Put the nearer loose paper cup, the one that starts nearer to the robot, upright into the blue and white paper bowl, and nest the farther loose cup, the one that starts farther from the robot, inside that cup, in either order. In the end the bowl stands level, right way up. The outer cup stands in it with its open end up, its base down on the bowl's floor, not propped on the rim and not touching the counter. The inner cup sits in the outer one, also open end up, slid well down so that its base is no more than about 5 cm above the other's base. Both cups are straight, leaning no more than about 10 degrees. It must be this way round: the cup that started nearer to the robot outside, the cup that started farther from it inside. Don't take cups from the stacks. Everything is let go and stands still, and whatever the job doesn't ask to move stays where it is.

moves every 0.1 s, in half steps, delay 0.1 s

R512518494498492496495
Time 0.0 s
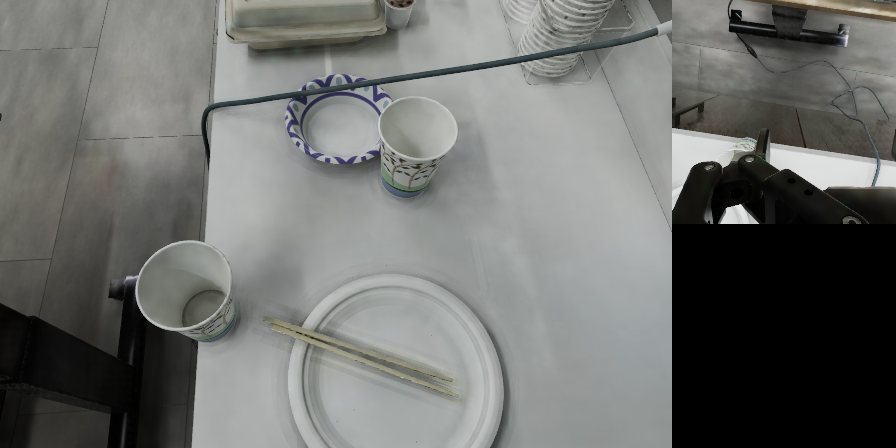C563 R428549309485599495480502598088e323466287

R525536491496484495495
R549572482494466488485
R566602473489454484490
R581630467486442479478
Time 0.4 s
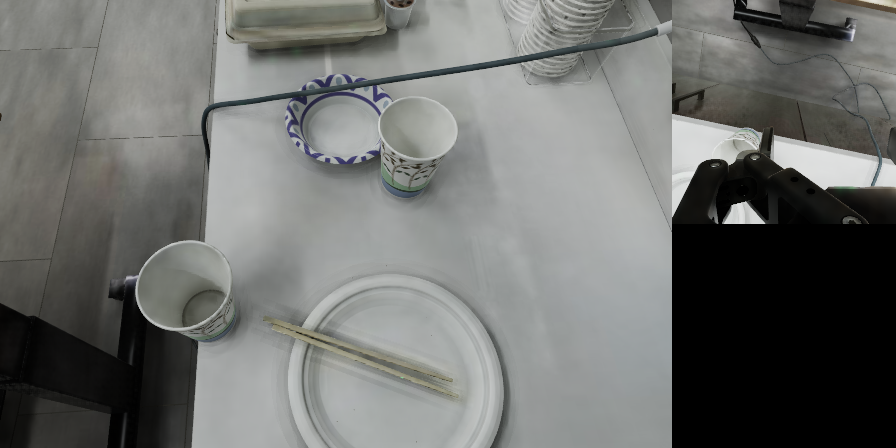C563 R432554308490599493472504596079e325465287

R588646465486436479487
R591654464486432479477
R591654467486430479487
R583644468486434482480
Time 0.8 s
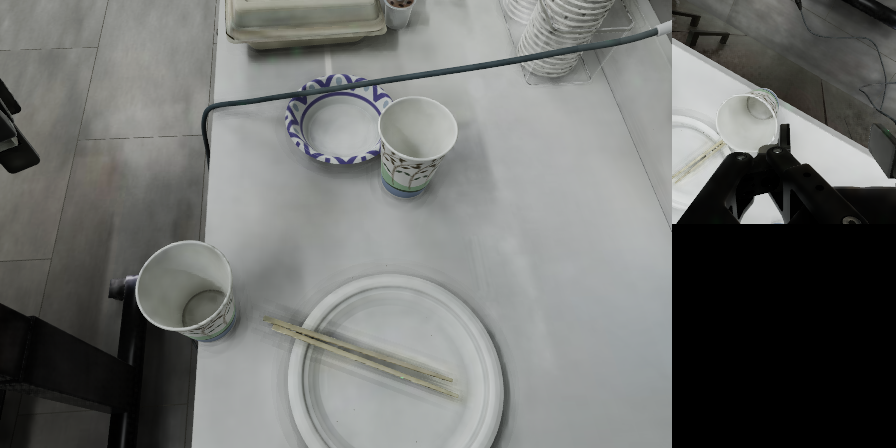C563 R446575302507599485445516582056e336460289

R577632469488440483490
R561604474490454487488
R547580478493464492495
R529546489495478496500
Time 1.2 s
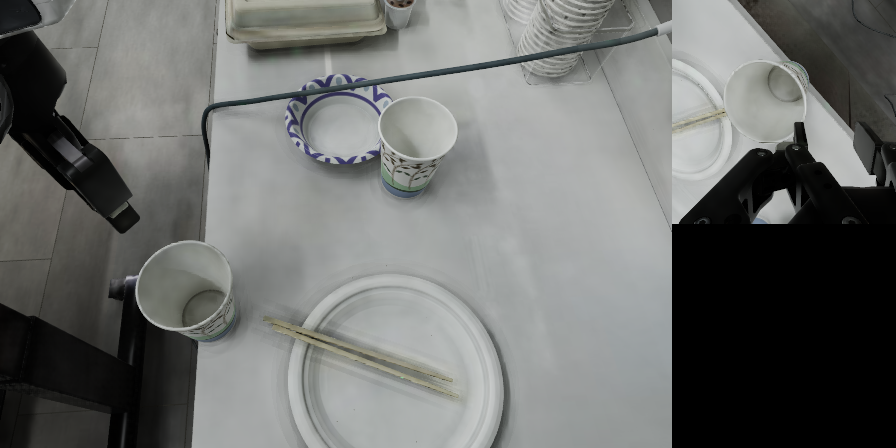C563 R456594298521596483426527562039e356456293

R521518496497488498500
R517498501498494496500
R516490502496496495500
R512490501
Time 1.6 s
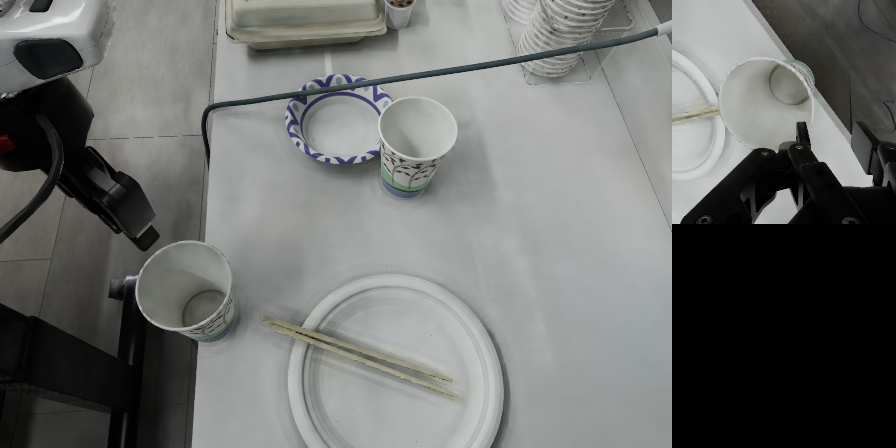C563 R458599297522596484422527557037e365456294

R508490499
R507492498
R504494498
R501496498
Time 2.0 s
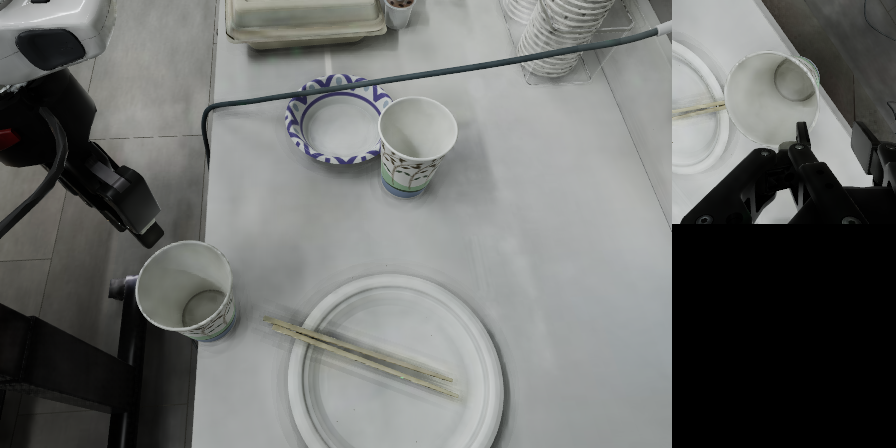C563 R459598297523596483422529555037e365456294

hold
hold
hold
hold
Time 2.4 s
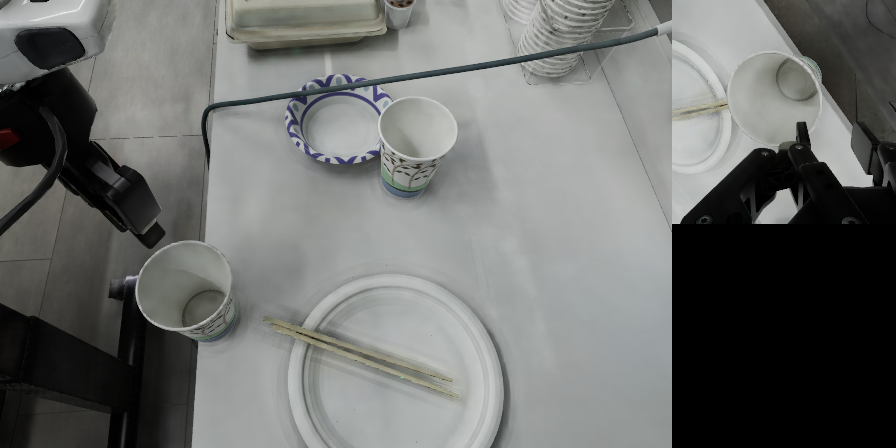C563 R459598297524596483422529555037e365456294

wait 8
R501522488
R506542479
R513564470
R519584469505502504500
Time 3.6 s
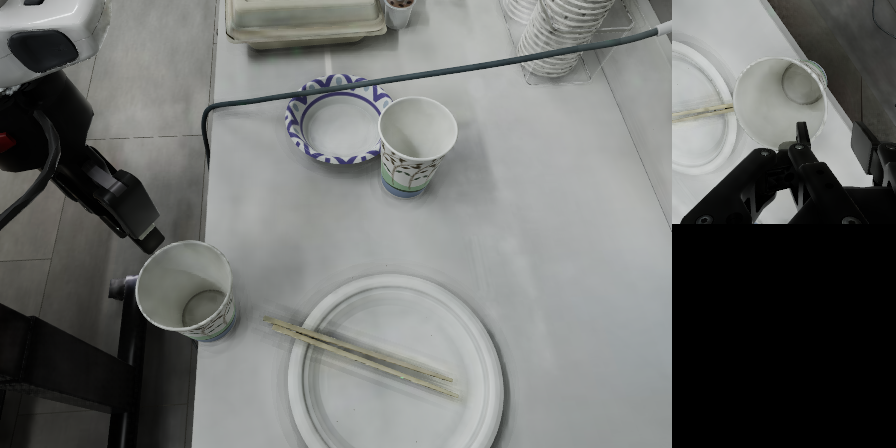C563 R459599295526595481422532554037e366456294

R526588477508502506500
R535584484507502508500
R535566497505500506463
R532550504506500505463
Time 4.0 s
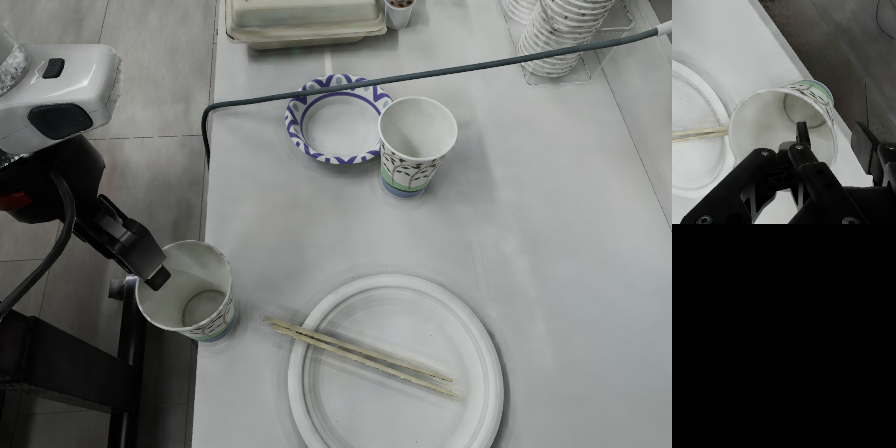C563 R460607290525595481423532555037e377457292

R525534507505500504463
R518522503503500502480
R513516503503500502495
R509518502503500502495
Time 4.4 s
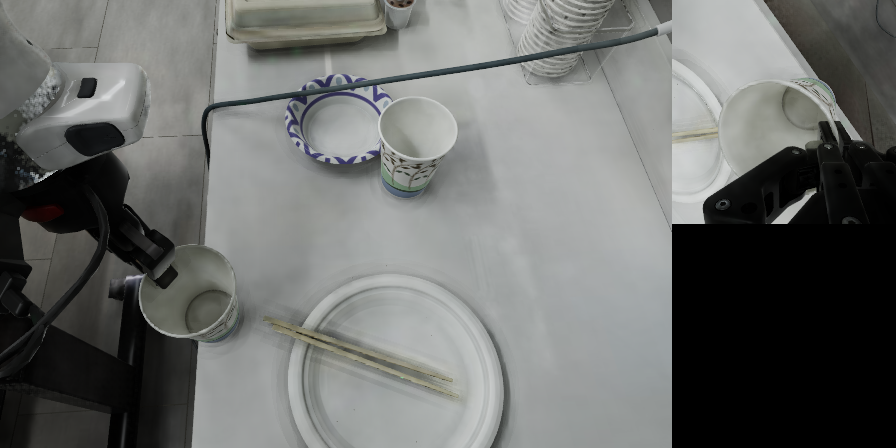C563 R462610290525595482423531555005e384459290

R509518502503500502495
R509516502
R506502502503494502495
R503488502503488502495
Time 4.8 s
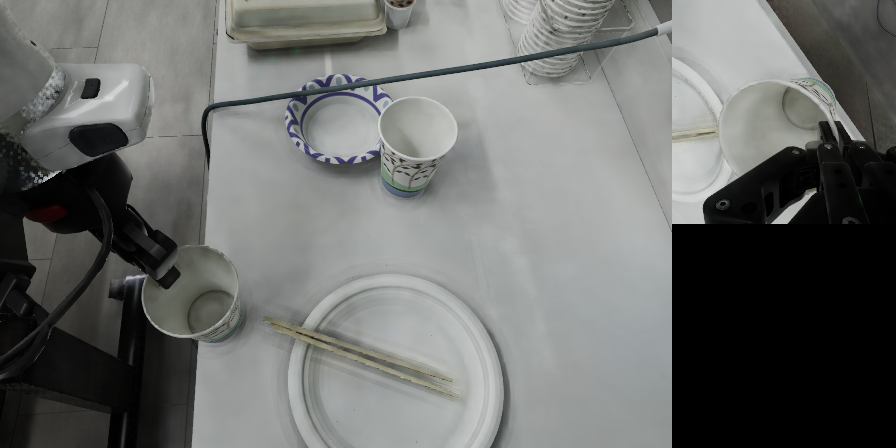C563 R463611290525595482423531555005e384459290

R512460517503474502495
R520432530502462504495
R540420569500446500495
R554412607497434498495
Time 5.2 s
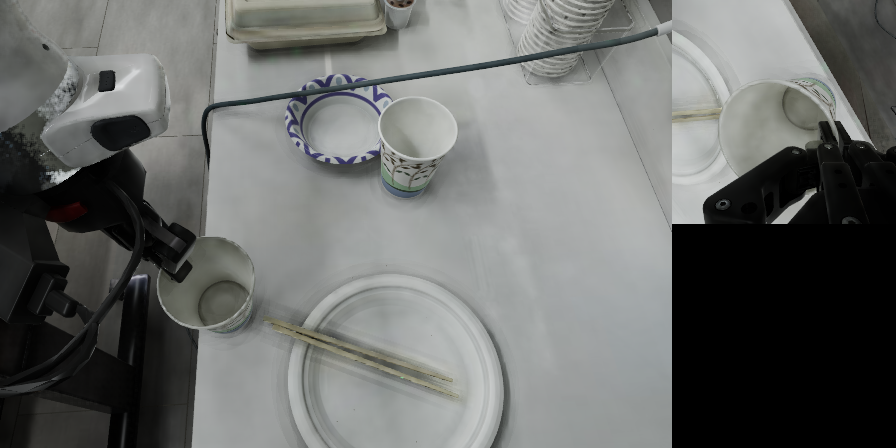C563 R467608292524596487416527547005e383459291

R565424639497426498495
R573442650496424499495
R582464649496426502495
R590482645498426503495
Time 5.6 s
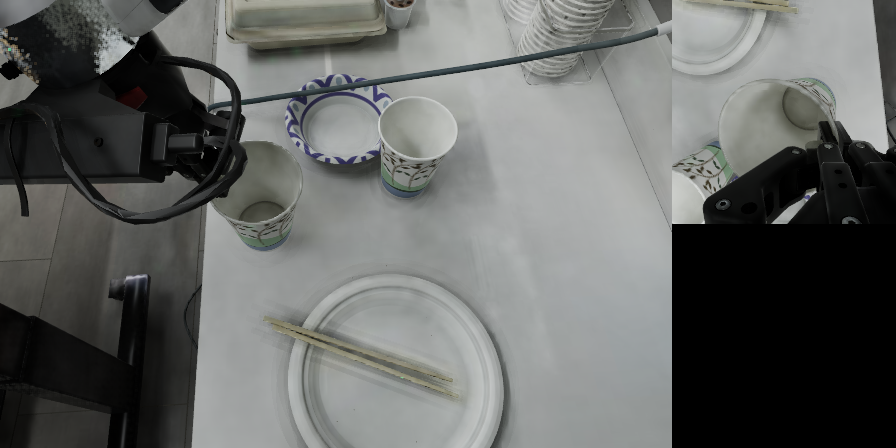C563 R478597312530595497406531513005e380458295

R587500633498432506495
R581512624498438506495
R564516597498452506495
R548514578499462507495
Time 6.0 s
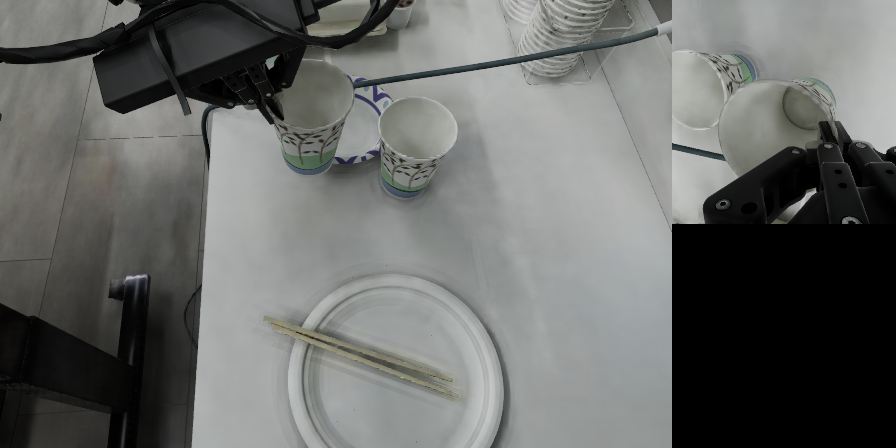C563 R491594330531595506407531481005e388460299

R526510548501476506495
R511502529501486506495
R499498514499494504495
R492496507499496504495
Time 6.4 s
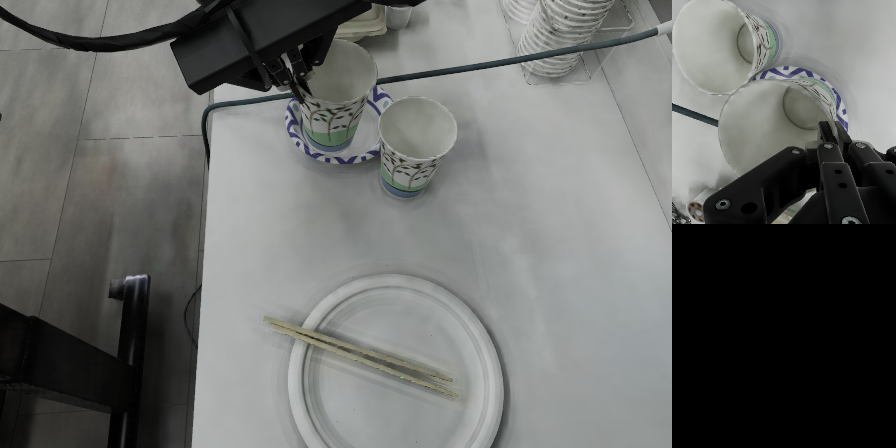C563 R496597337530595509410531470005e395463300

R491496505499496504495
R491496505499496504495
R492494507
R494494505
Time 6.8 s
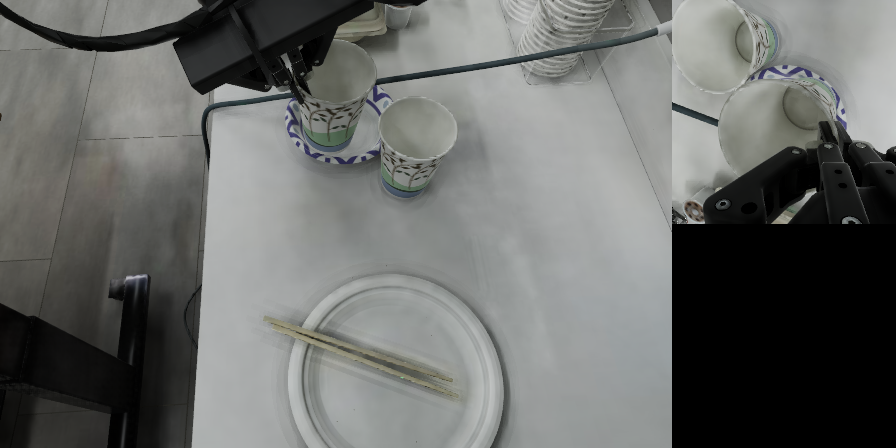C563 R496597338528596509410530469005e395463300

R495494504
R496494499
R496494499
R497496498
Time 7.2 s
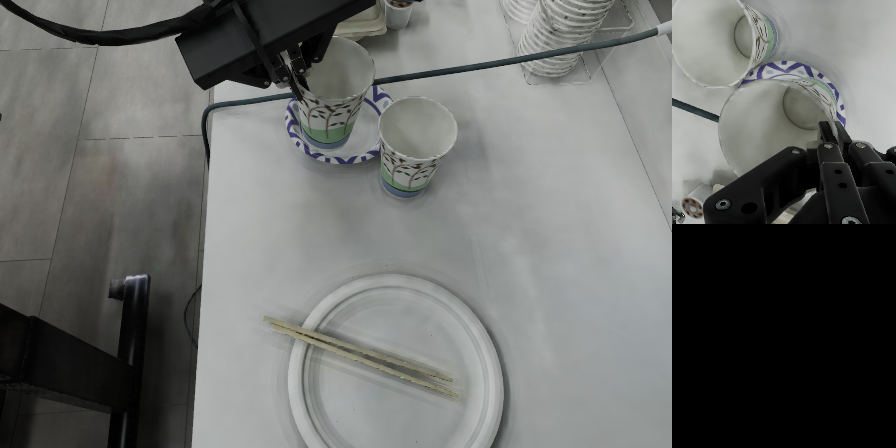C563 R496596338527596510410529468005e395463301

R497496498
R496498499
R496500499
R496502499
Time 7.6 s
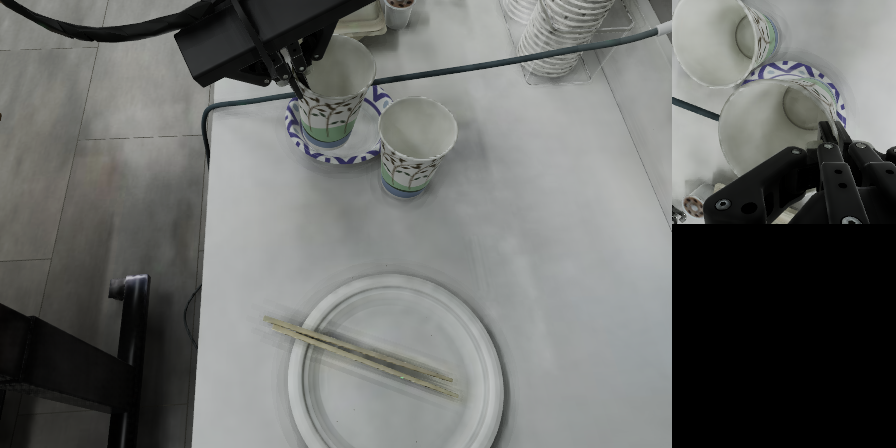C563 R496596338528596510410529468005e394463300

R496502499
R496502499
hold
hold
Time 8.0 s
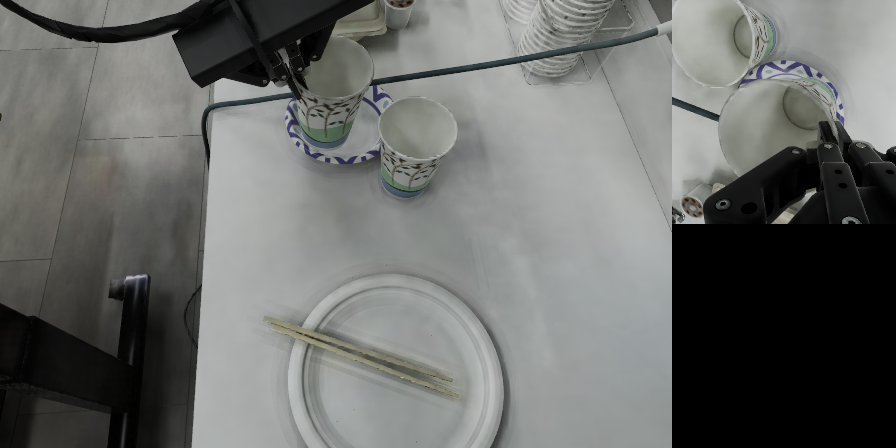C563 R495596338527596509410529468005e394463300

hold
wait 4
R498504499505502491495
R494508501508502483495
R494518498517502481495
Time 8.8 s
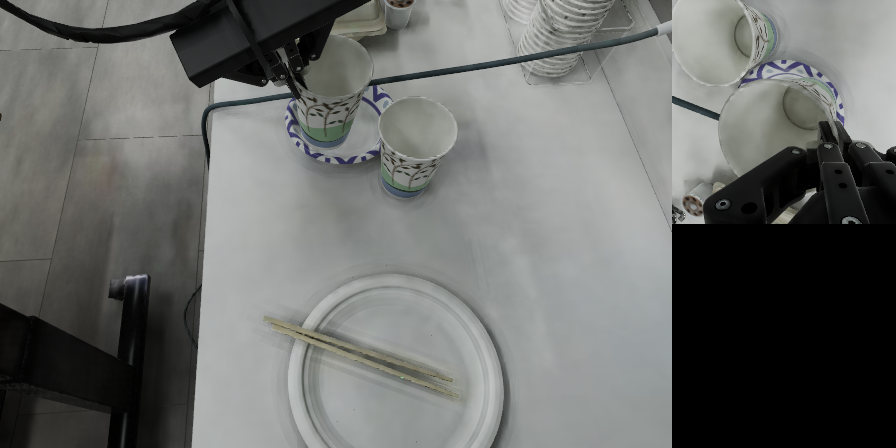C563 R495596338529595510410531468005e394463300

R491526495526502480495
R496538495530500480495
R506550492533498480495
R517562498535500481495
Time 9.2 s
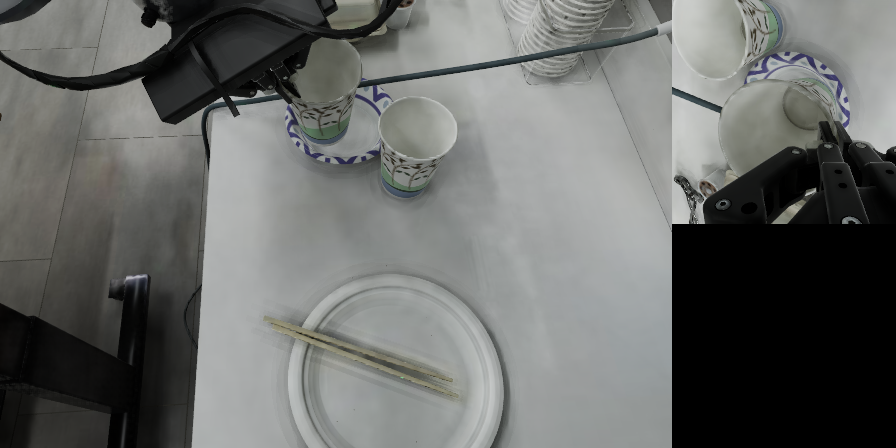C563 R492598338538590520414543473005e396464297

R525568507539500482495
R527562521538500484495
R527552531534498486495
R521534532527498488495
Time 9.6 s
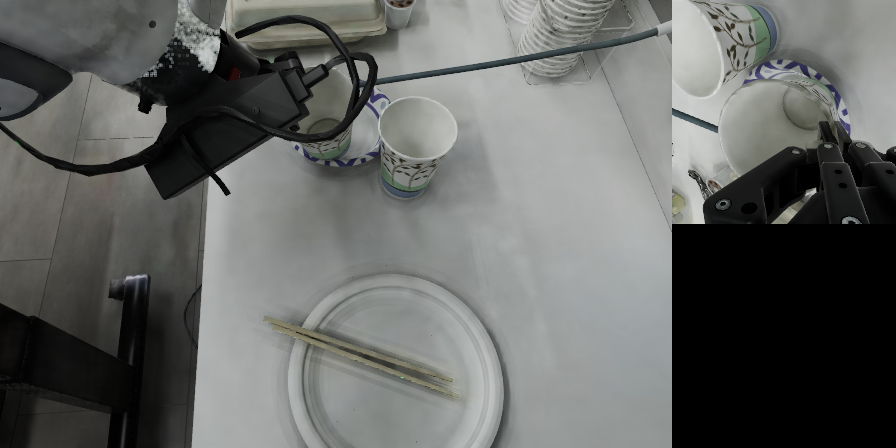C563 R492608335545584531417552480005e408471283

R521516532520498490495
R523496526512498494495
R520490523506498499495
R517486521496496505495
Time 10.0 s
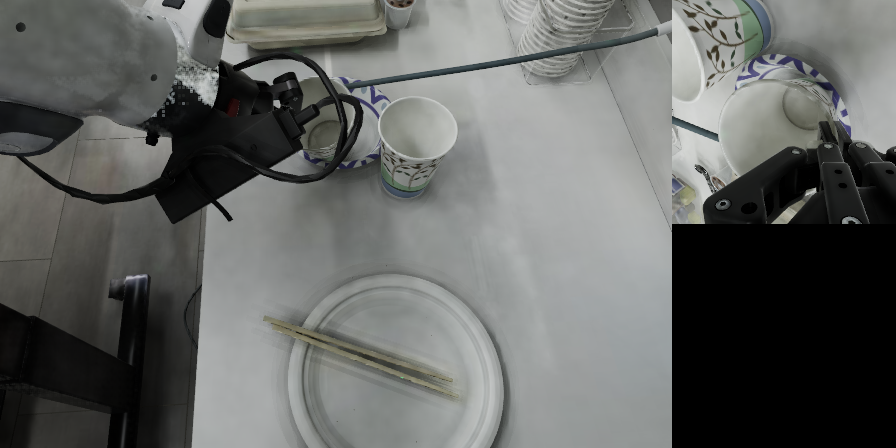C563 R492612337548580536419556484005e415478277

R517484521488496509495
R515482519479498511495
R514480518471498515495
R512482514468498516495
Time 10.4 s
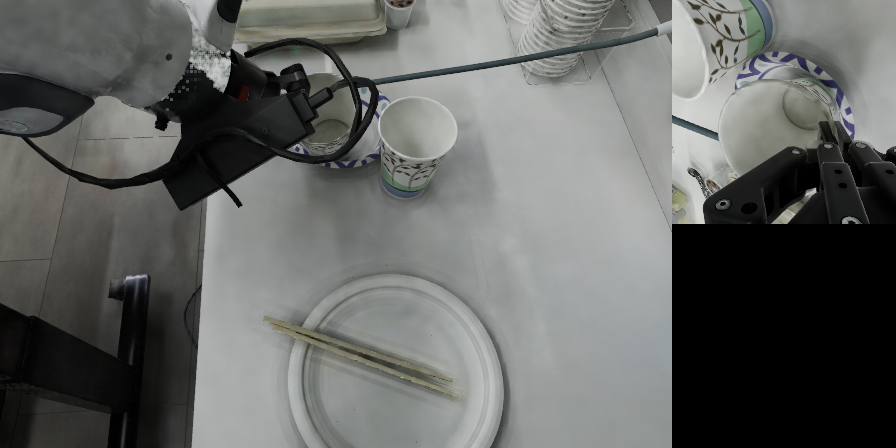C563 R494612338544584532417552480005e413475283

R510482510471498515495
R508486506481500511495
R509490505491500505495
R509500502
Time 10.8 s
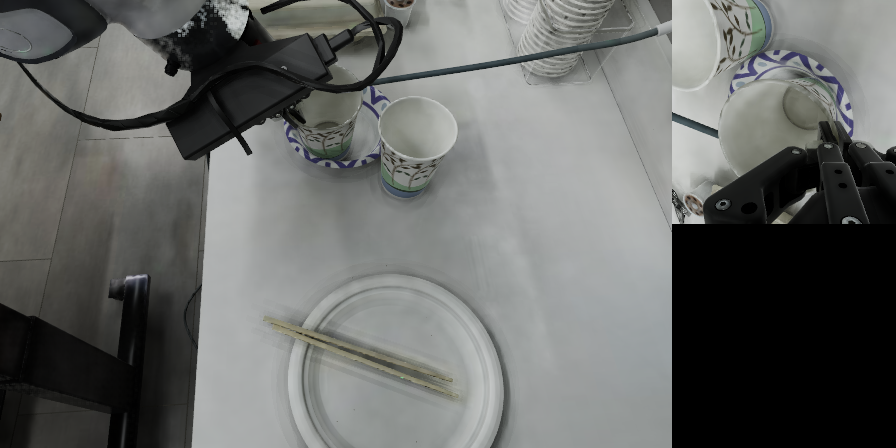C563 R494609340539590520414543473005e405469301

R508508496
R508510496
R507508501
R509506505
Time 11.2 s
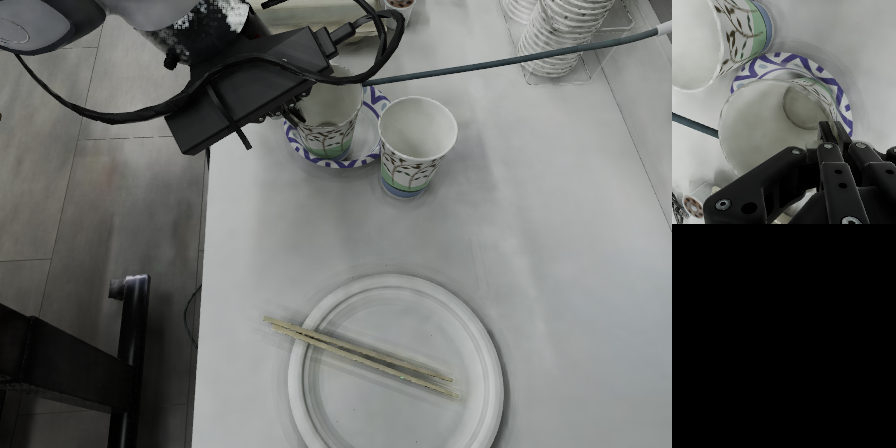C563 R494608339538591518414542472005e404468303

R508506506
R509506505
R506508502
R504506501
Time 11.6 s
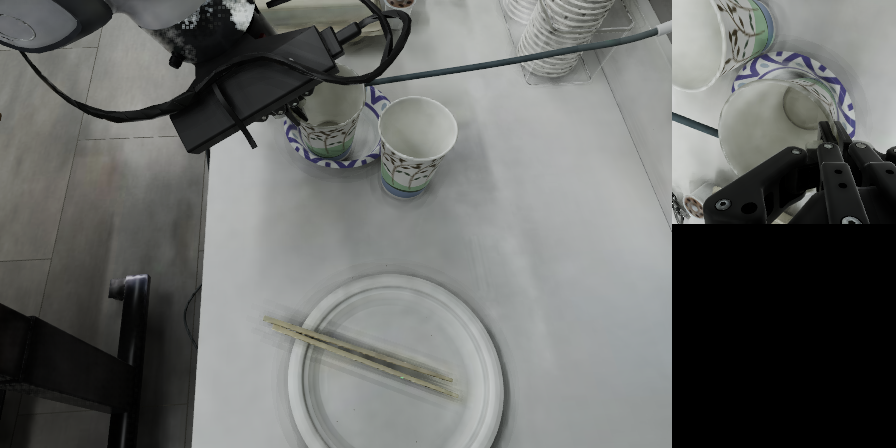C563 R495609340537591519413541472005e404469303

R503504500
hold
hold
hold
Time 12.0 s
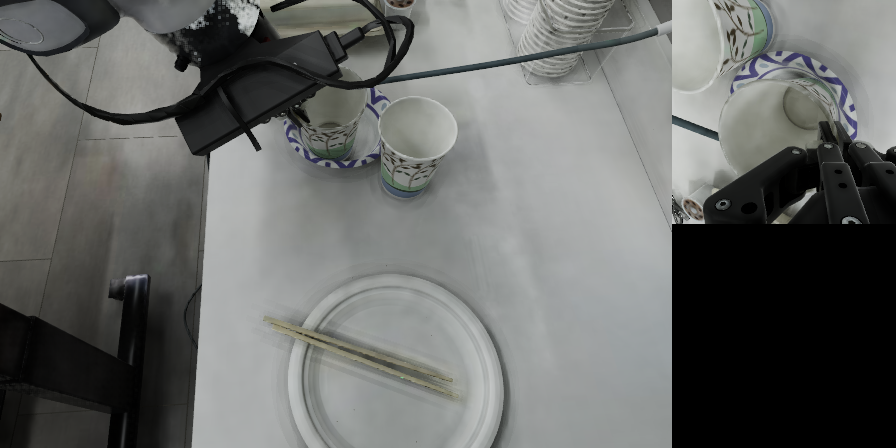C563 R495610340537591519413541473005e405469303

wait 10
R496498499494498501495
R493496499489500504495
R490496500485500506495
R486494505483500509495
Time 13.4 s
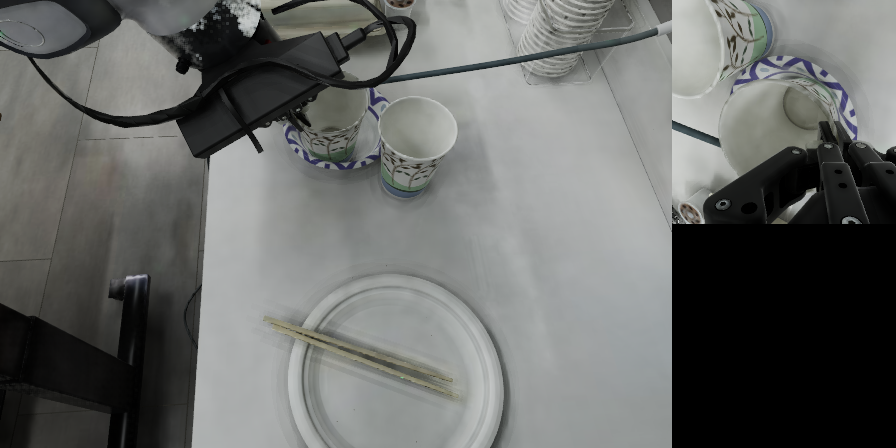C563 R495610338537592516413540471005e405469305

R486492512488502509495
R491494508491502508495
R499496507495502506495
R508500503498502506495
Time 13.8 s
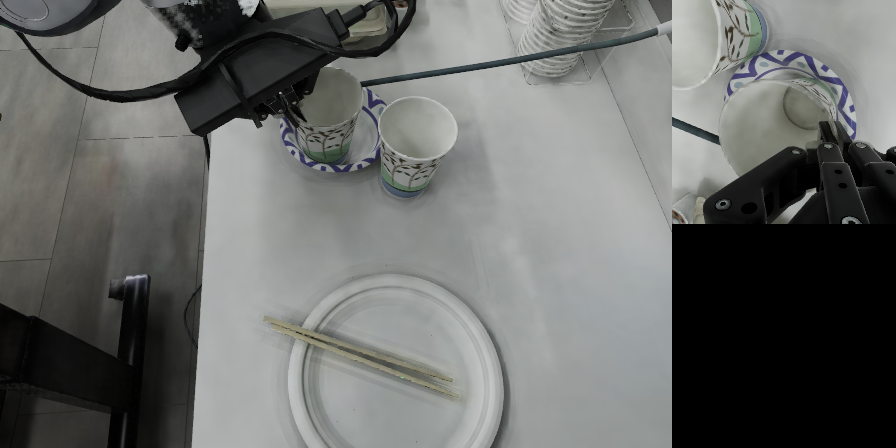C563 R494610340534593511413536467005e401469312

R510500503
R509502505
R506504502
R504506501
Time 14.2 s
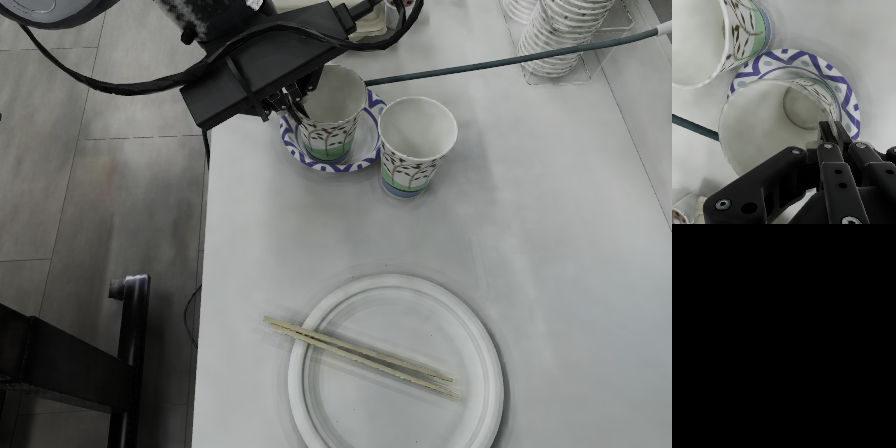C563 R495609340534594510412535467005e400469312

R503504500498504503532
R501502498498504503532
R500502500498504503532
R500502503500502503520
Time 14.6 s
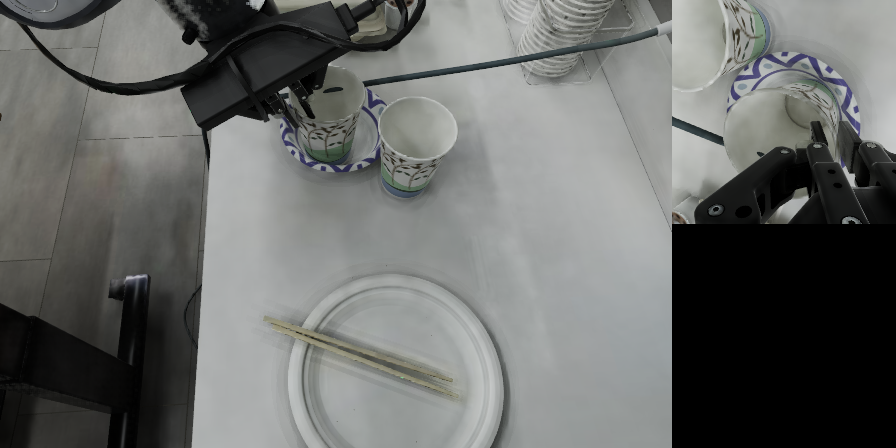C563 R495609340533594510412535468024e400469313

R495488504500500503506
R489476501
R486444495501496506500
R484412488501496506500
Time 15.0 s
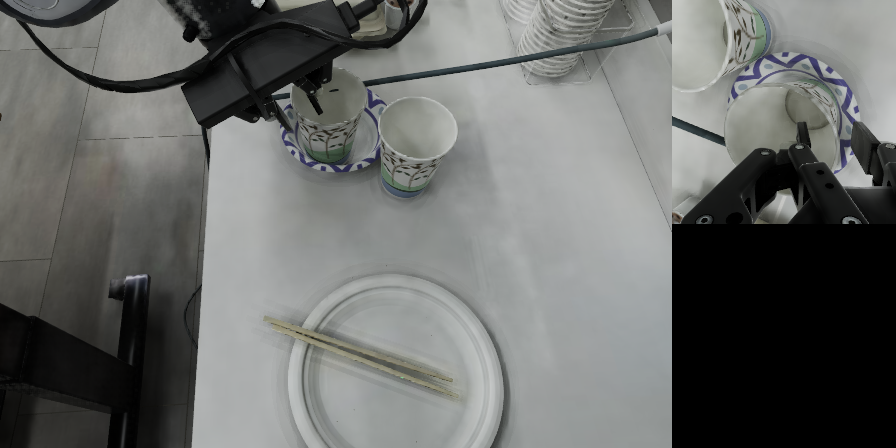C563 R495608340533594509412534467037e399468312

R527414468501494508500
R571426451502492507500
R600460446501490508500
R618494445501490508500
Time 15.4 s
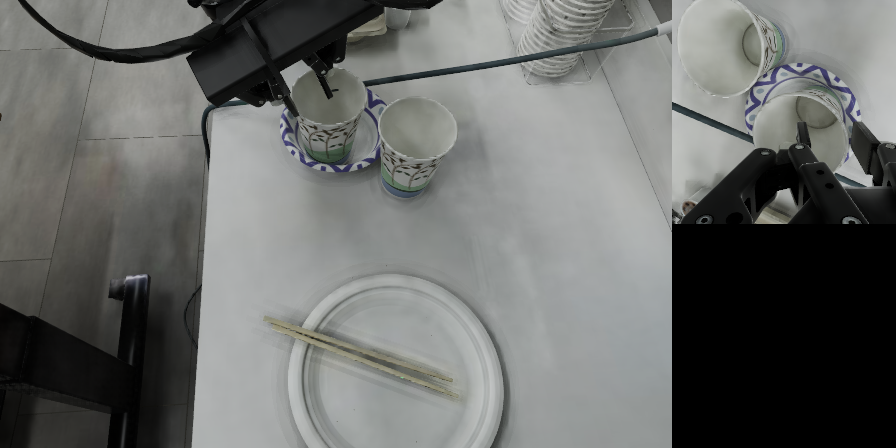C563 R502595333530595510412532464037e396465307

R603518466502492507500
R587532486502494507500
R556534506504496505500
R532526517505496504500
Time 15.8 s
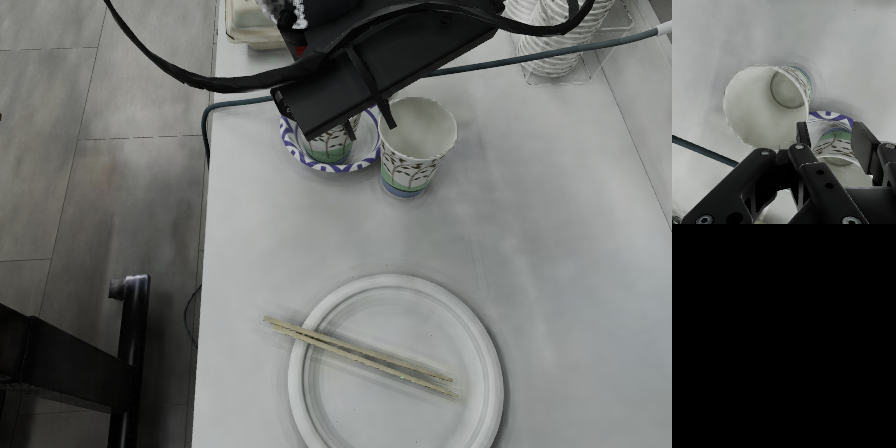C563 R515596326527596510413529461037e402468306

R514516521
R505508519
R502504514
R501504511
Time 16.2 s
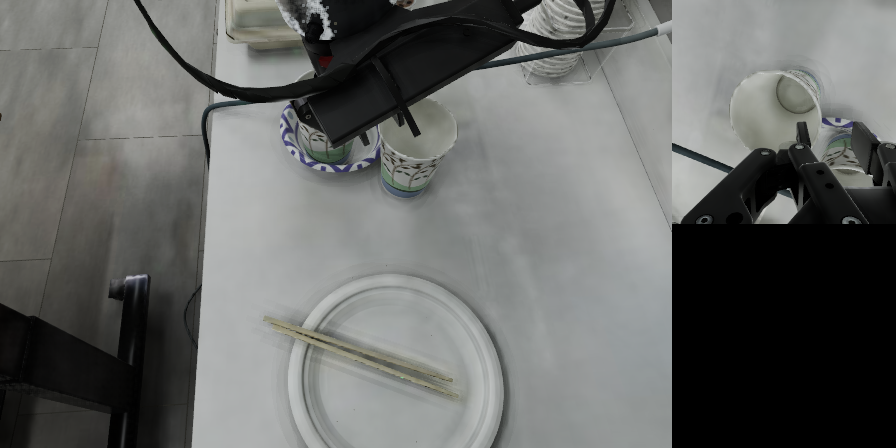C563 R516597327527596511413529461037e405470307

R501504508
R504504505
R503504502
R503504502
